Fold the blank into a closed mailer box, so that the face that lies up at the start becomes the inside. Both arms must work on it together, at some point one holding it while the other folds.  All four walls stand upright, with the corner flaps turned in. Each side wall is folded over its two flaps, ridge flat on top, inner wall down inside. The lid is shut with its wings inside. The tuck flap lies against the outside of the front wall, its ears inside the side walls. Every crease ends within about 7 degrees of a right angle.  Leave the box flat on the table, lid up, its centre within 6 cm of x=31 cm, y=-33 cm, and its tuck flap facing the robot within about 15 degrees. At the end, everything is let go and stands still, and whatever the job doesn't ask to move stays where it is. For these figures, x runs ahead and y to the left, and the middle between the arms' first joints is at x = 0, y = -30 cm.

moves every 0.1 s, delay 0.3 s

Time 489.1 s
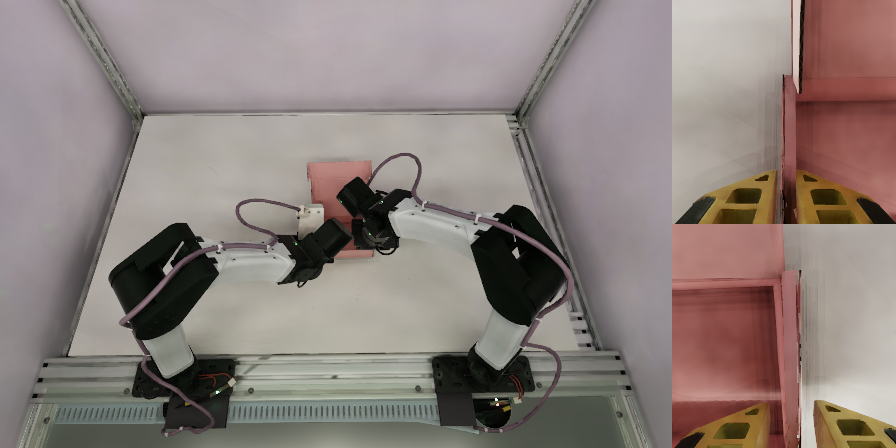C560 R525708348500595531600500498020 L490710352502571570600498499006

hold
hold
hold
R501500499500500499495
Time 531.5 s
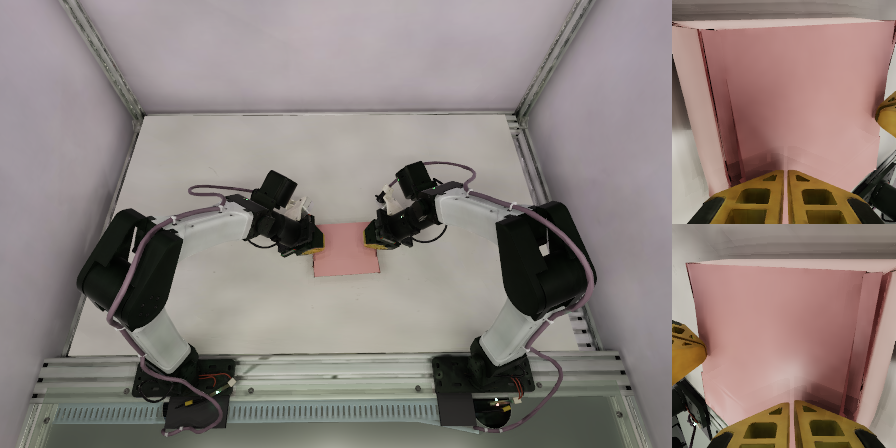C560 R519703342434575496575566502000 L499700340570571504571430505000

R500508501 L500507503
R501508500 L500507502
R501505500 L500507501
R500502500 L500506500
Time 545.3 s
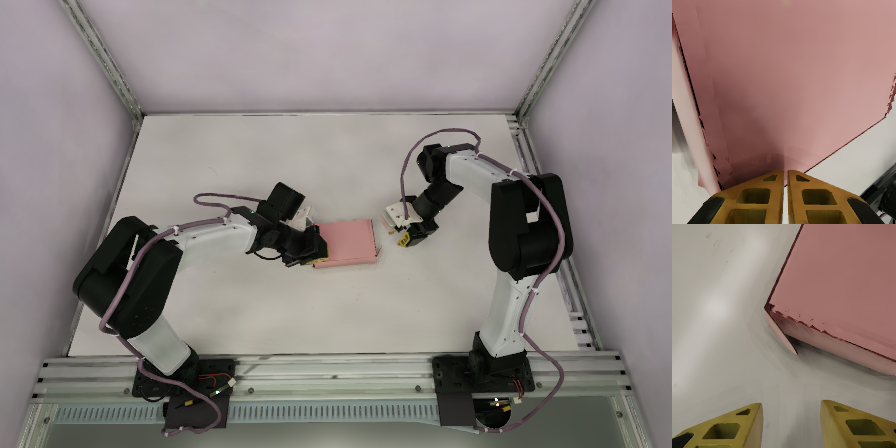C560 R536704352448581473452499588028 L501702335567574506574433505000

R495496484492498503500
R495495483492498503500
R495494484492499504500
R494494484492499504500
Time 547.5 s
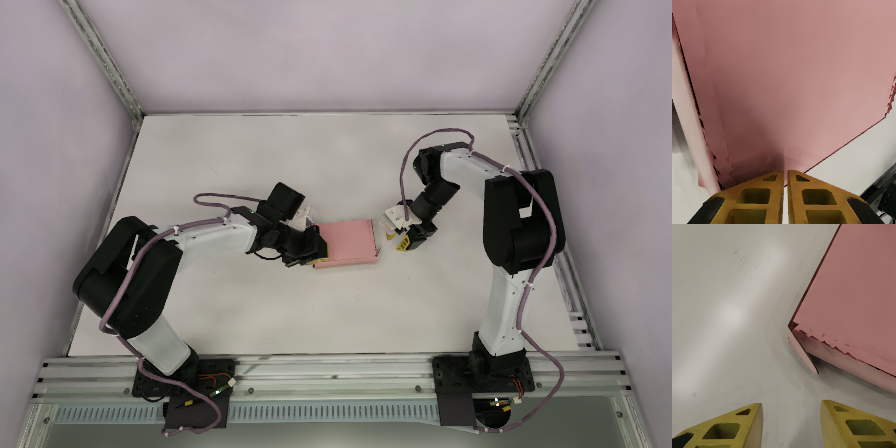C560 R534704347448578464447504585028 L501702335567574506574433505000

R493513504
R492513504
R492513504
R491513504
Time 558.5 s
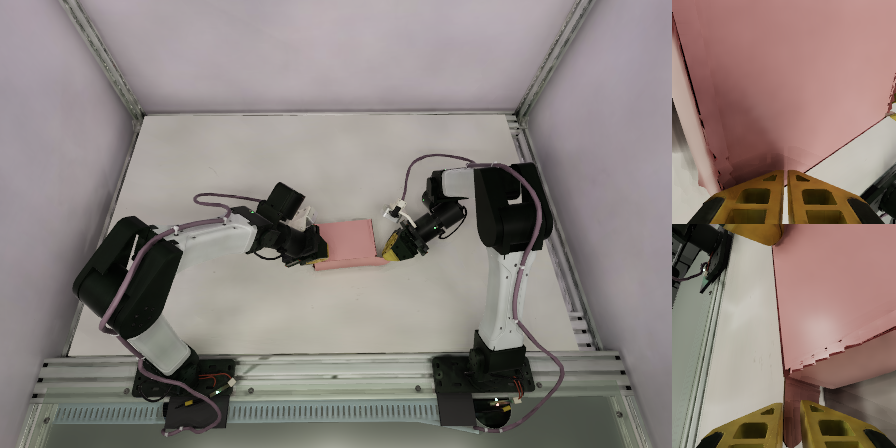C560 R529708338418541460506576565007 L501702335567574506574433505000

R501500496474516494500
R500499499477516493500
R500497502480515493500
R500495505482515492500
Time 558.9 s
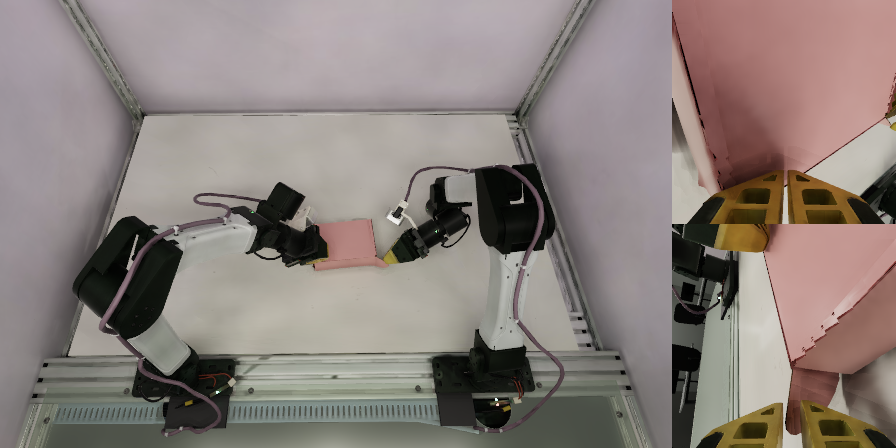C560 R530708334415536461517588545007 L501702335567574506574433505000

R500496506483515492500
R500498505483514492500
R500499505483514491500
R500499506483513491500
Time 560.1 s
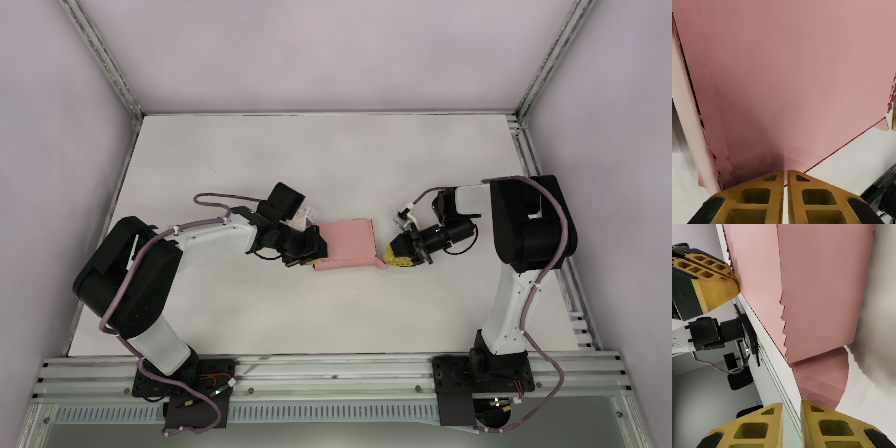C560 R529704332411538474541591496007 L501702335567574506574433505000

R501502501
hold
hold
hold
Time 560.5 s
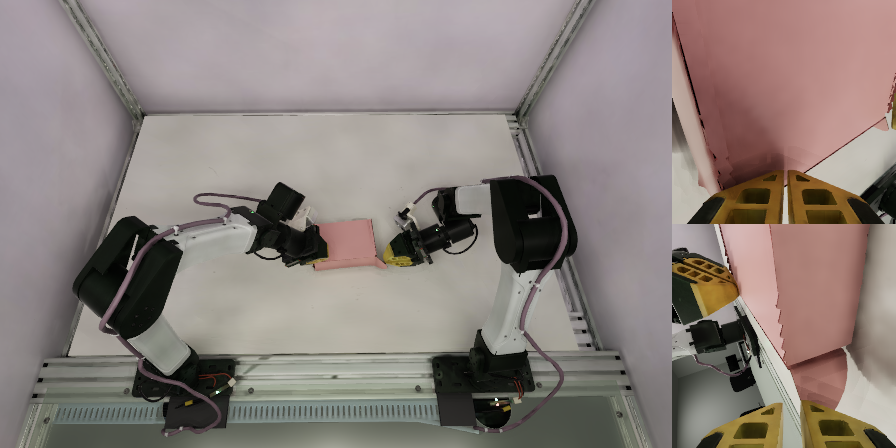C560 R529704333411539474541591494007 L501702335567574506574433505000

hold
R502499500
R503497500
R503495501505499499500
R504493500509498498500
R504492500517497495500
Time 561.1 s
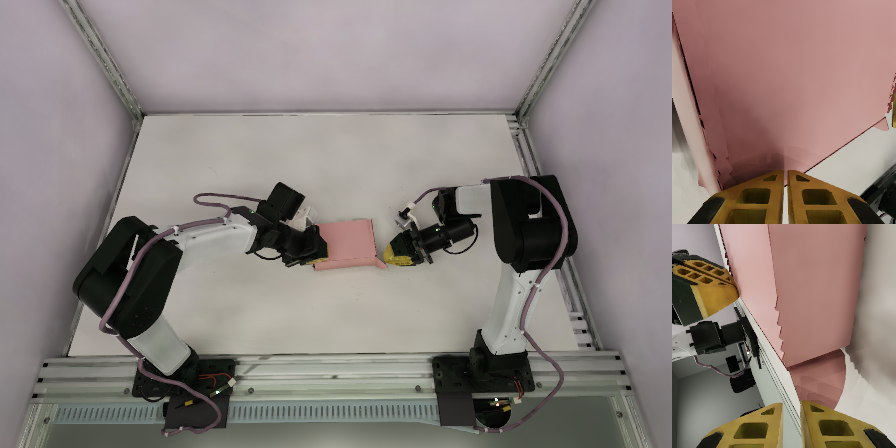C560 R530704333411539475541591494007 L501702335567574506574433505000

R505494500523497493500
R505497500526497492500
R505500501527497491500
R505504501527497491500
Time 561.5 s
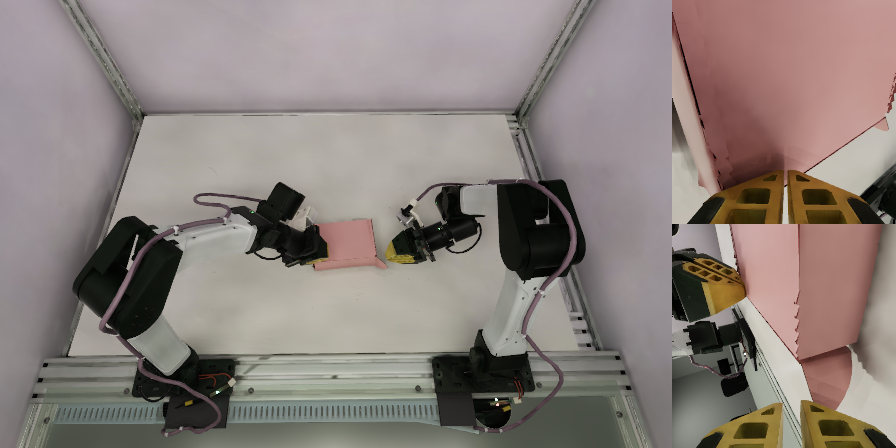C560 R531701333412543479543590505007 L501702335567574506574433505000

R505505502528497491500
R504506502529497491500
R503506503530497491500
R502505503531496490500
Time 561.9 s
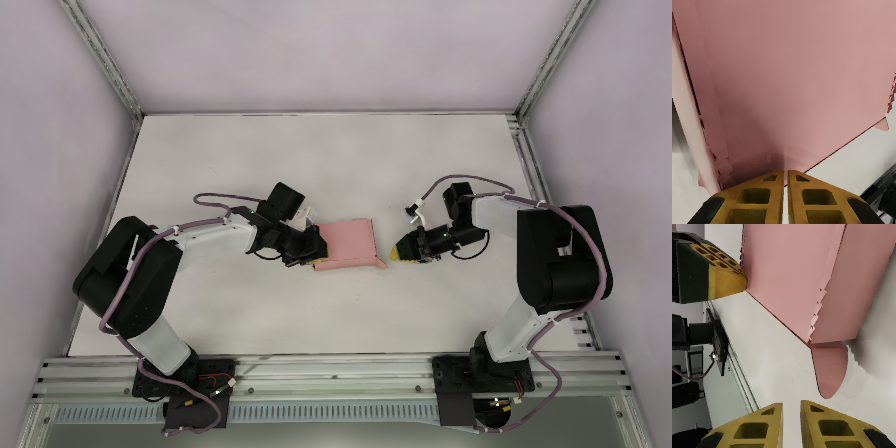C560 R533700333415552489548584525007 L501702335567574506574433505000

R502505505531496490500
R502505507532497490520
R502505507533497491520
R502506508533497491511
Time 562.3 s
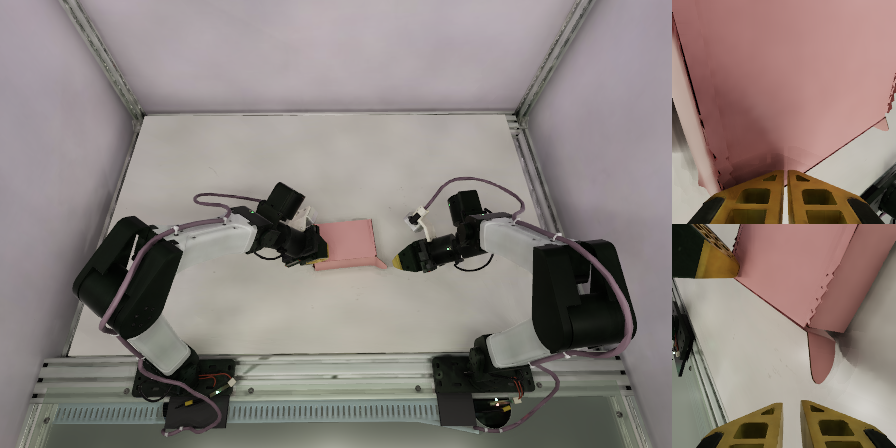C560 R535701330420560503554570547007 L501702335567574506574433505000

R501504511534497491500
R500504514535497491500
R500503516535497491500
R499502519536497491500
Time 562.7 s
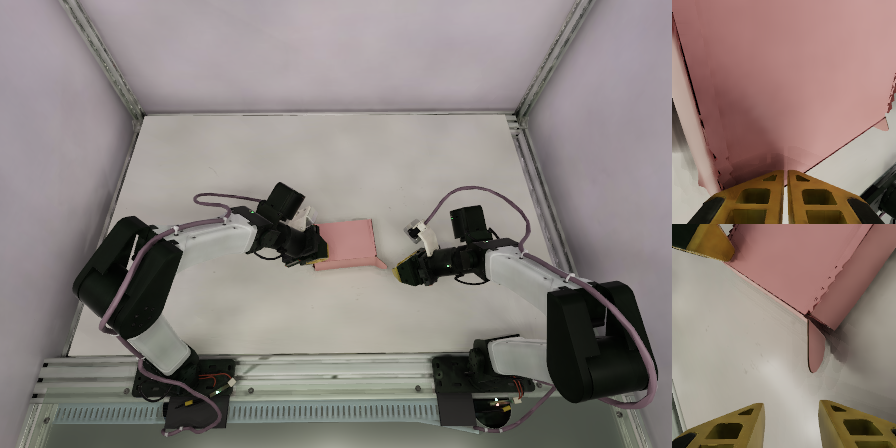C560 R536703328424563515557554562026 L501702335567574506574433505000

R499500520537498491500
R498498521533498492500
R498496522528499494500
R498492523522500496500
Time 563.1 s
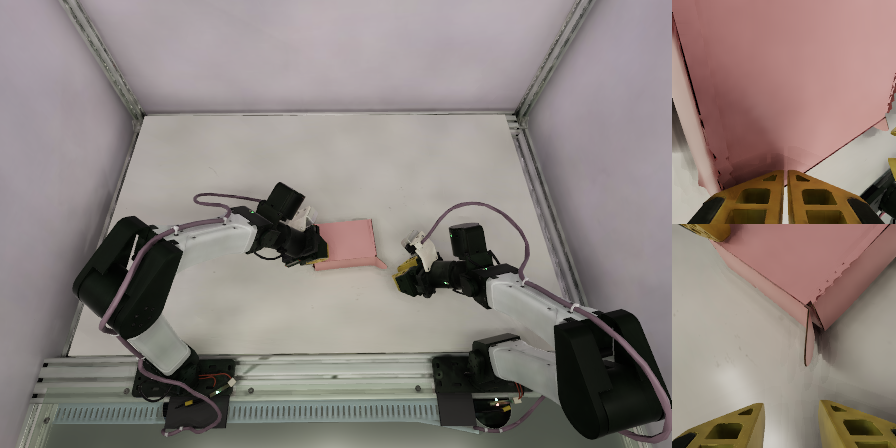C560 R536708328428562530557529577026 L501702335567574506574433505000

R498491520517501497500
R498493515512500498500
R498494512509500498500
R499495510508500498500
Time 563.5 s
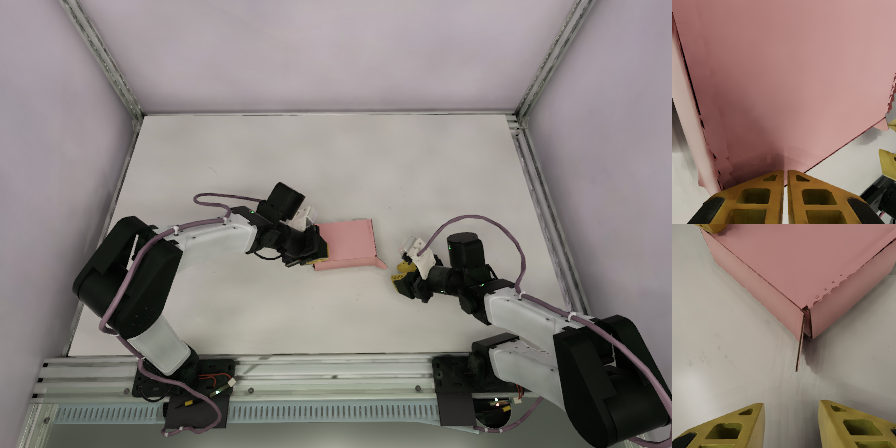C560 R536708331430559540557513581026 L501702335567574506574433505000

R499496510507500498500
R499497508506500499500
R499497506504500499500
R499497504
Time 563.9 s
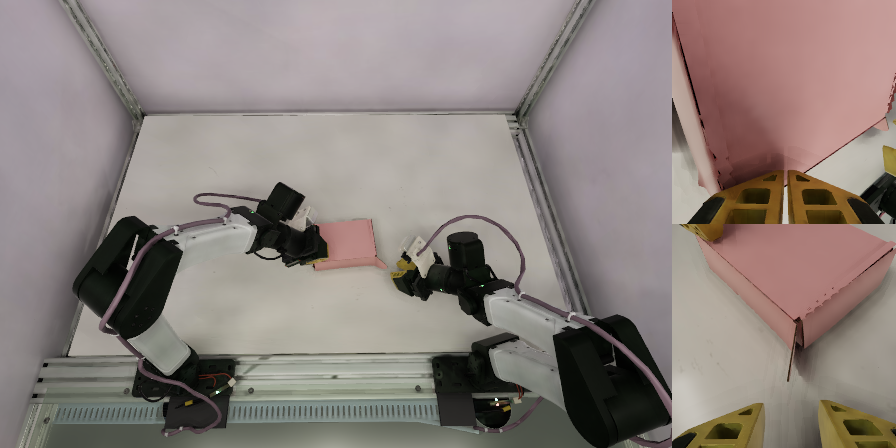C560 R536707332430558542557510581026 L501702335567574506574433505000

R499498502
hold
hold
hold
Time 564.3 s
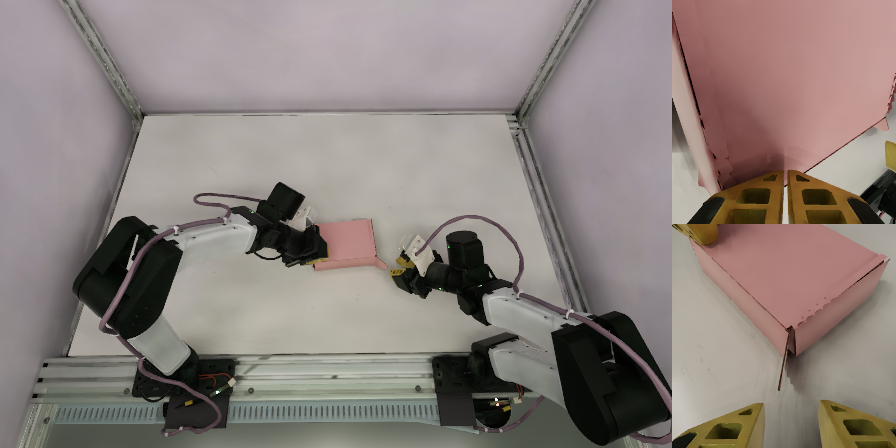C560 R536706334431558544557506582026 L501702335567574506574433505000

hold
R496502503500501501500
R493505505500502502500
R491507507500503503500
R492506508500505503500
R495503507501505503500
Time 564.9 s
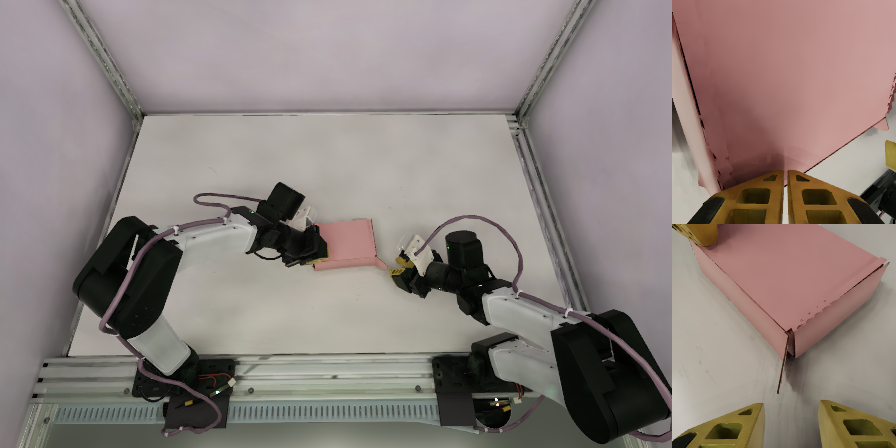C560 R535707335431557544557505582026 L501702335567574506574433505000

R496501507501505503500
R497502506501504502500
R497503504500503502500
R497504504499502502500
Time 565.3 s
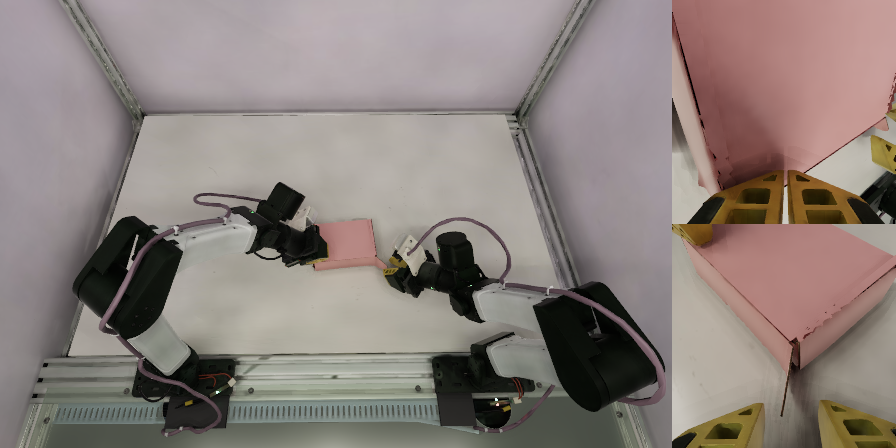C560 R532709336431556546558505581026 L501702335567574506574433505000

R496504504499502501500
R496504503
R497501503
R499498504500503502500
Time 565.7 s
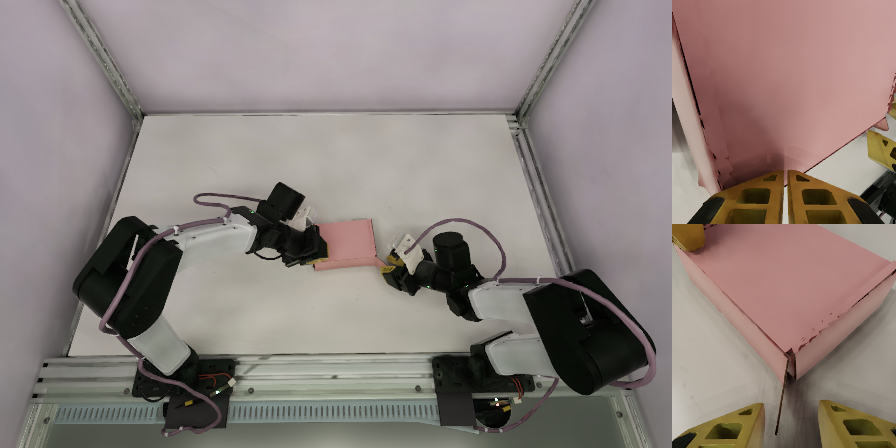C560 R531710337431556546559505581026 L501702335567574506574433505000

R500498504500503502495
R500498503499502502495
R501500501499502501494
R501500501499501500494
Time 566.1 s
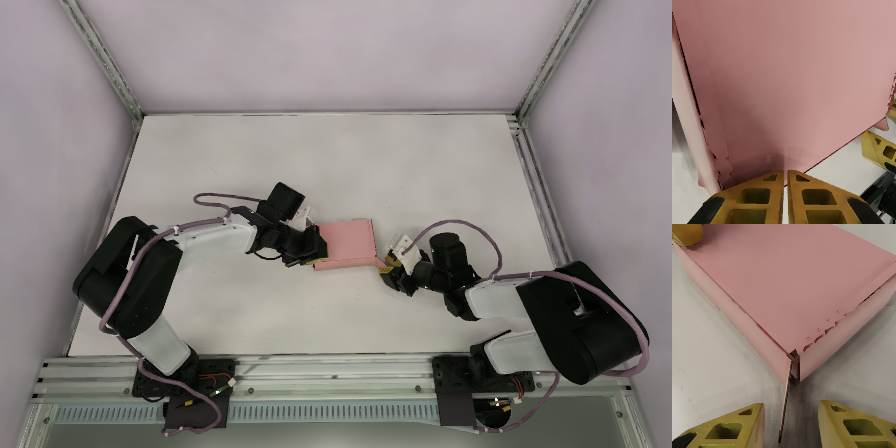C560 R530711338431556546559505581025 L501702335567574506574433505000

R501500501499501500494
R501500500500500500494
R500500500500500500495
R500500500500500500495
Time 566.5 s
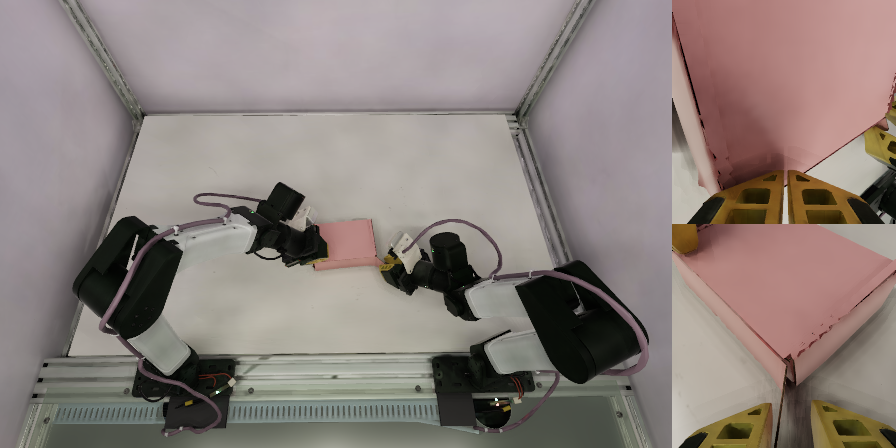C560 R530711338431555547560507580016 L501702335567574506574433505000

R501501500500500500495
R500501500500500500495
R500500500500500500495
hold
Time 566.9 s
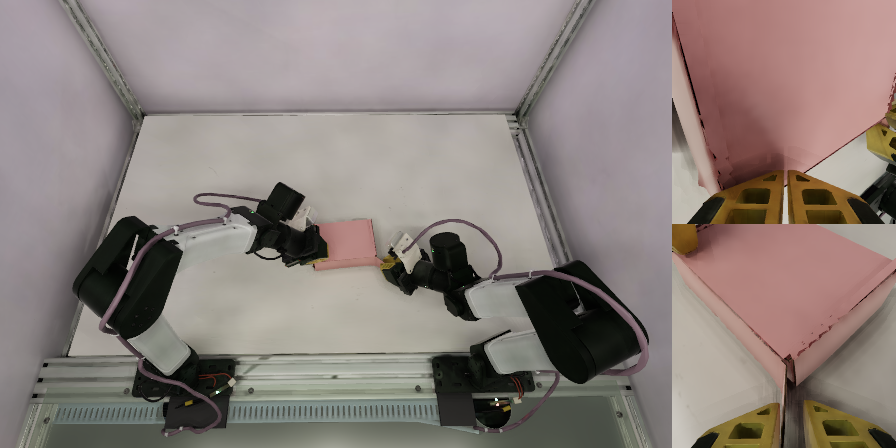C560 R530711338431555547560507580008 L501702335567574506574433505000

hold
hold
hold
R500500500500500500507
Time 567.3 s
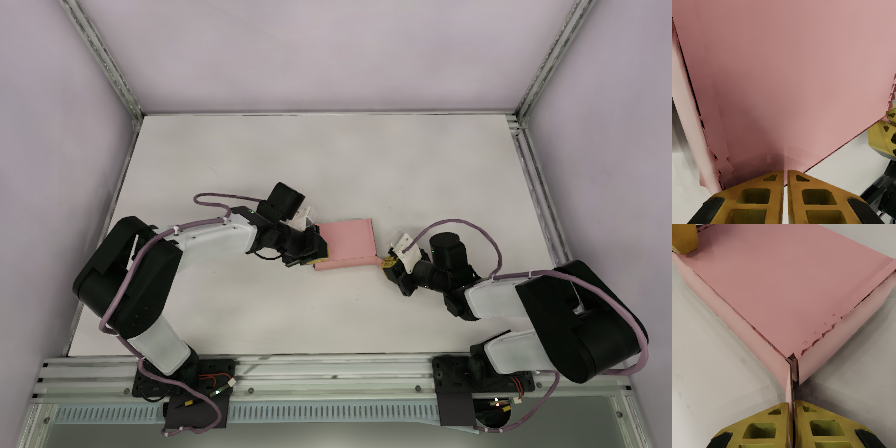C560 R530711338431555547560507580001 L501702335567574506574433505000

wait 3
R500500499496500499500
R500500499492500499500 L500501500
R500499498486500498500
R500498496480499498500
R501498493476499498500
R501498490474498499500
R501498488473498499500
R501498487472499499500
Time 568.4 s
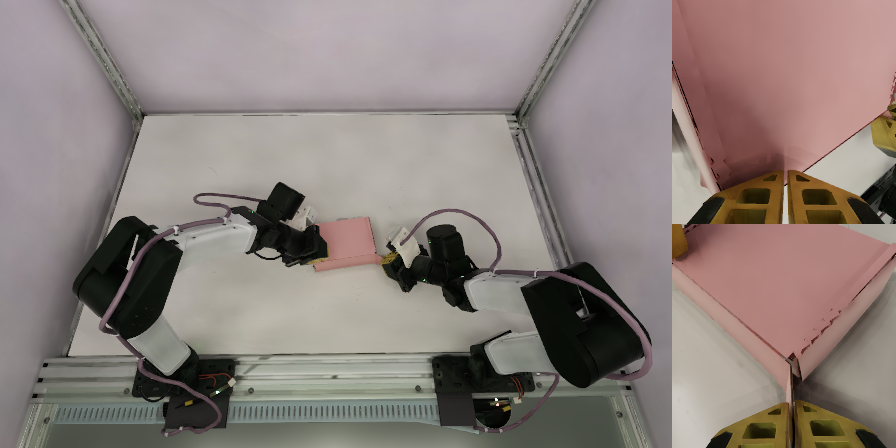C560 R530711339433561542561513578001 L501702335567574506574433505000

R500498487471499499500
R500497486471500500500
R500497486470500500500
R500497485470500500500
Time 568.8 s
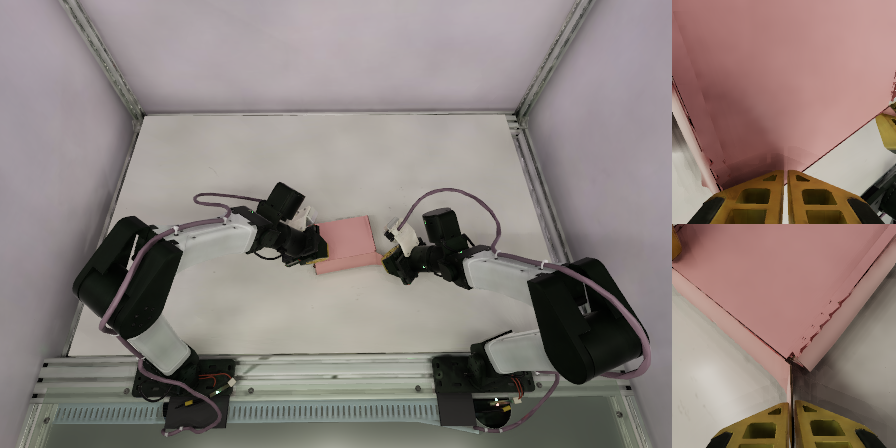C560 R530710338435571528561527574001 L501702335567574506574433505000

R500497485469500500500
R500496484469500500500
R501496482468500500500
R501496481468500500500
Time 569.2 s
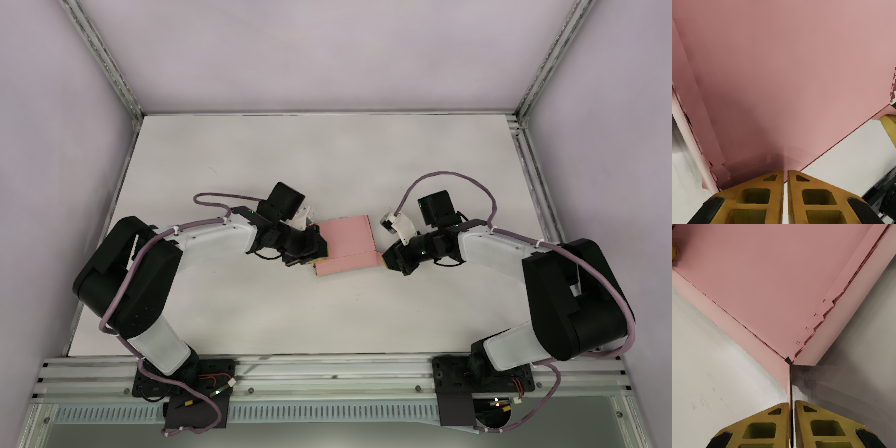C560 R530709338437577512563541566001 L501702335567574507574433505000

R501496481468500500500
R501496481468501500500
R501496482468501500500
R502496482467501499500
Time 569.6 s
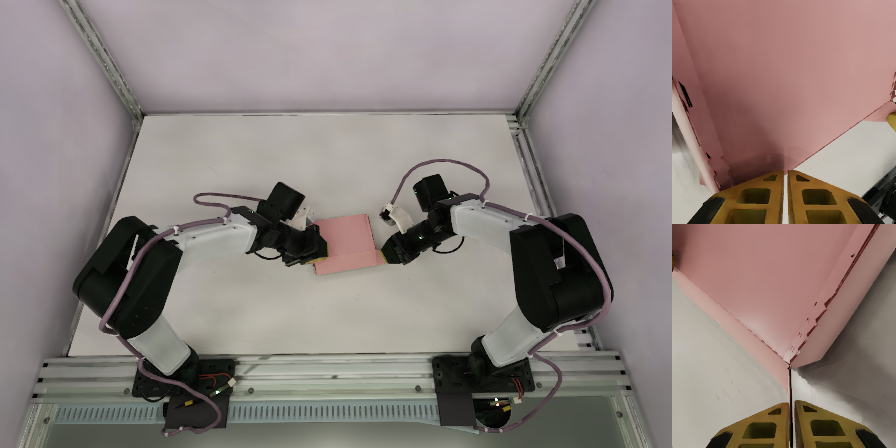C560 R530708338439579492564555554001 L501702335567574507574433505000

R502496482467501499500
R502496482467501498500
R502496483468501498500
R501496484468501498500
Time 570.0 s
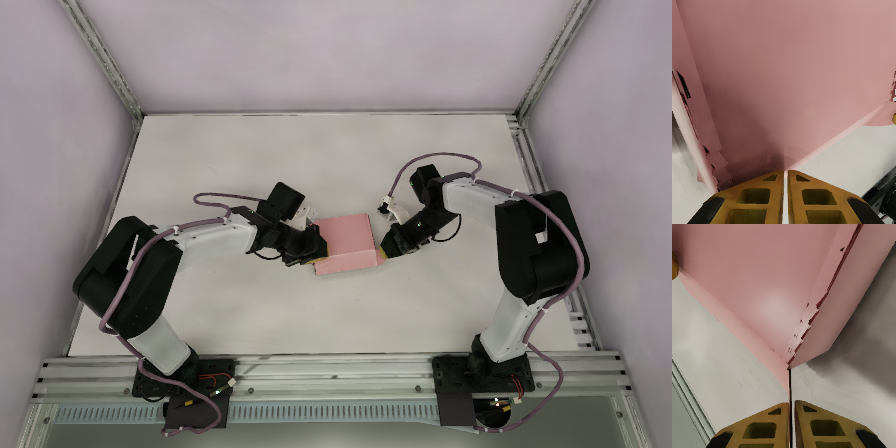C560 R530706337440575474565565539001 L501702335567574507574433505000

R502496484468501498500
R502496485467501498500
R502497485470501498500
R501497485472501497500
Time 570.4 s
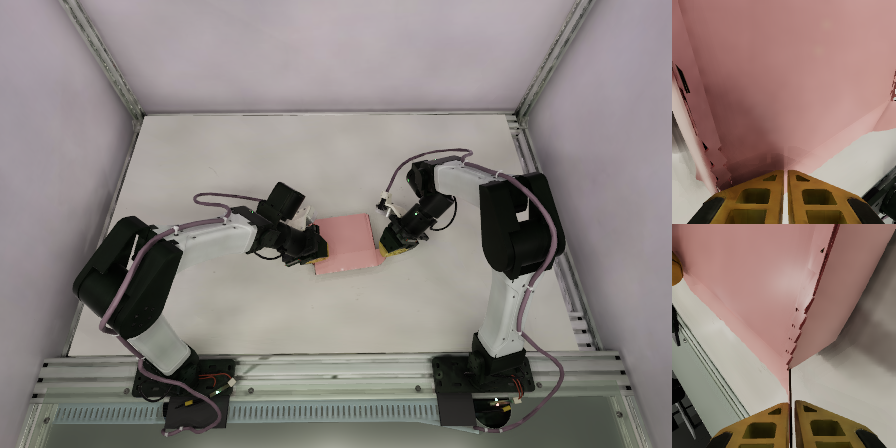C560 R530705337441570460566571526001 L501702335567574506574433505000

R502499484479501498500
R502499484483501498500
R502500485486501498500
R502500485486501498500
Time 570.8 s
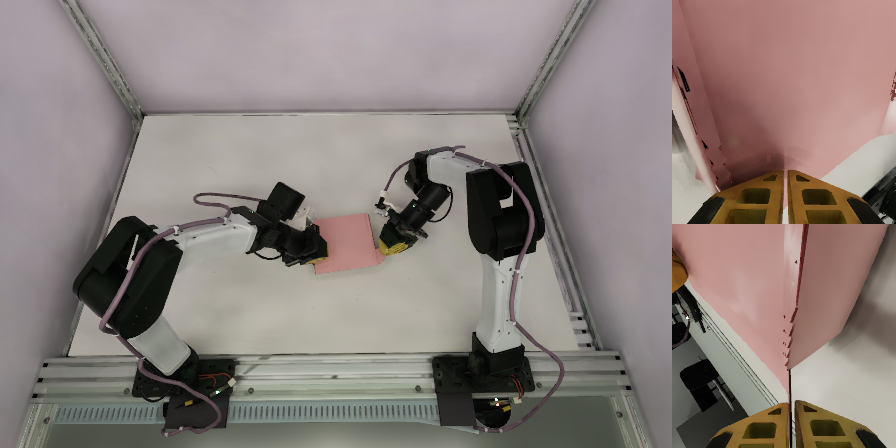C560 R530703337441562448566574512001 L501702335567574506574433505000

R502500485487501498500
R502500486487501498500
R502500486487501498500
R502500486487501498500
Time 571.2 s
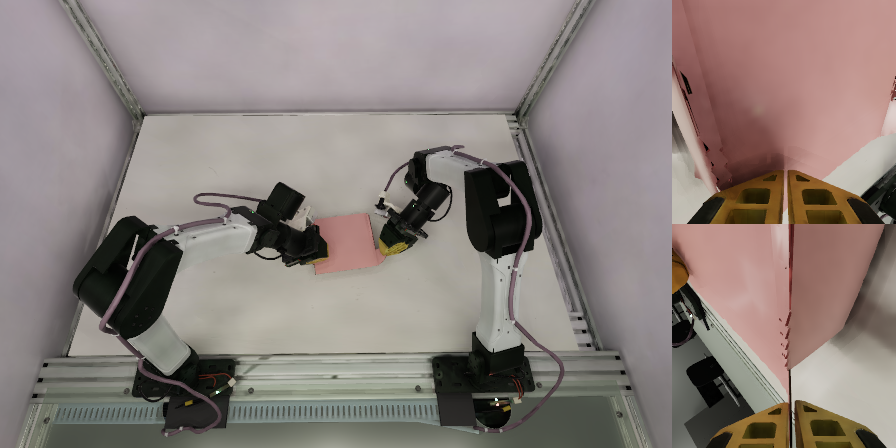C560 R530703336441560446566574511001 L501702335567574506574433505000

R502500487489500498500
R502500489491500498500 L499501502
R502501490491500498500 L499501502
R502501490491500498500 L499501502
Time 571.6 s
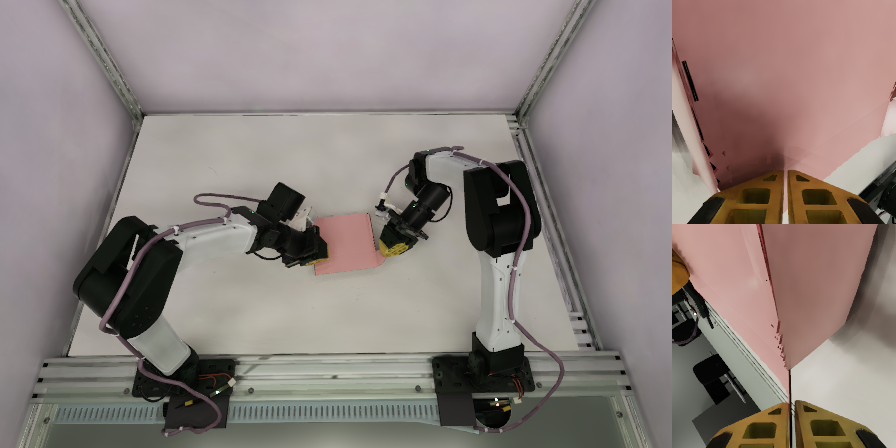C560 R530703335440559445566575508001 L501702334567574505574433506000

R502500492493500498490 L499501502
R501500495496500499500 L499501502
R501500497498500499500 L499501502
R500499500500500500500
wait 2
R500499499499500500515
R500499499499500500515
R500499499499500500511
R501497496497500499500
R501496495496500499500
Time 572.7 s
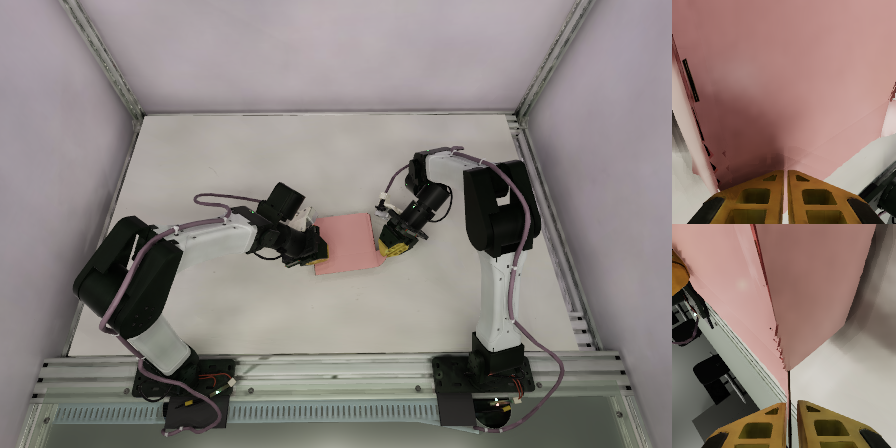C560 R530704336440559446566575509014 L501702335567574505574433506000

R501496495496500499500
R505493496499503500500
R508490497501506500500
R511487497504509500500
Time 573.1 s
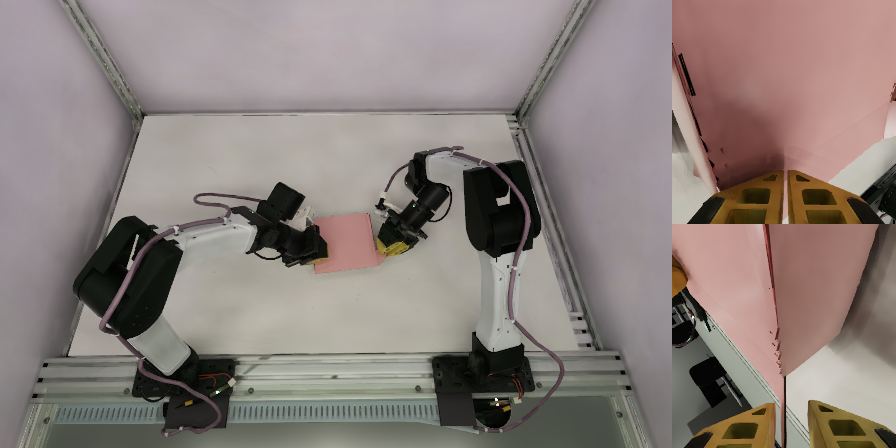C560 R530704336440560447566575510015 L501702335567574506574433505000

R512483501509511502500
R510479507513511503500
R509480509515511503500
R504486508511508503500
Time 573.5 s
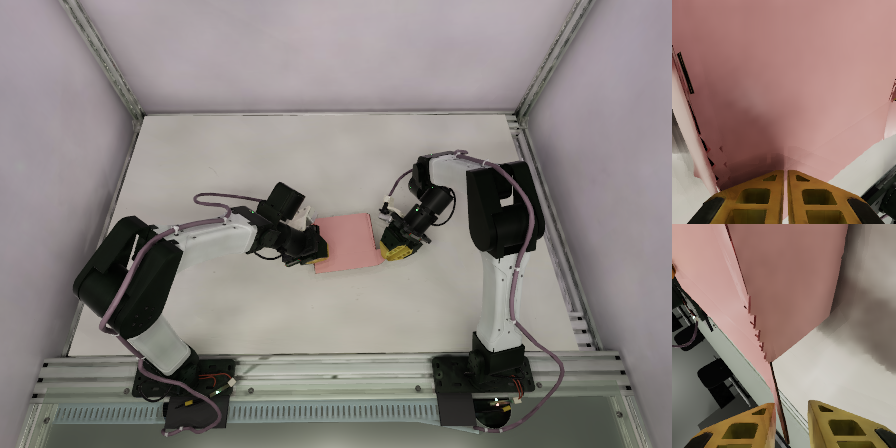C560 R532704334439559447568574504015 L501702335567574506574433505000

R501490506508505503500
R498493506506503503500
R497493504505502504500 L500501498
R498492504505502504500
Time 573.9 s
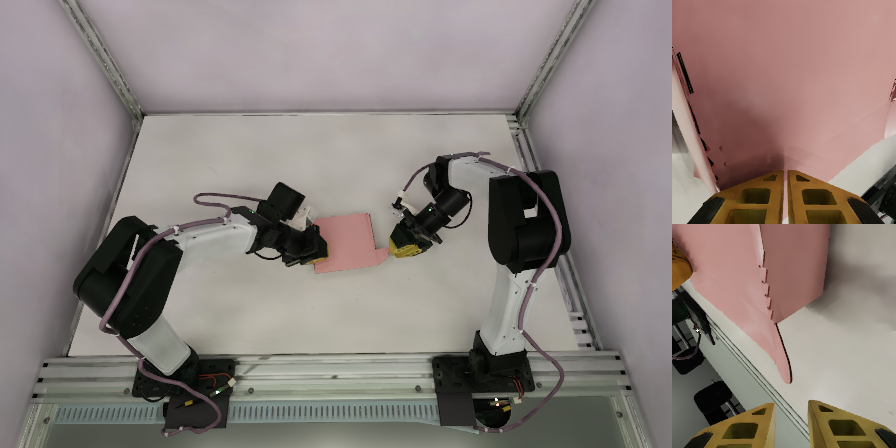C560 R535700335435563458568573505015 L501702335567574506574433505000

R498492503505502504500
R498492503504502503500
R497492503504502503500
R497495503502501502500
